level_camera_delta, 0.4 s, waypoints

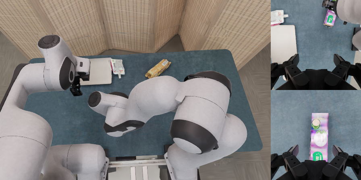R -91 985 273, 26 96 6, -19 11 -98, 85. L -274 764 362, 1 100 0, 4 0 -100, 85. Camera 1078, -1 92 40, 100 1 0

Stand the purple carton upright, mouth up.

R492513490499501499500
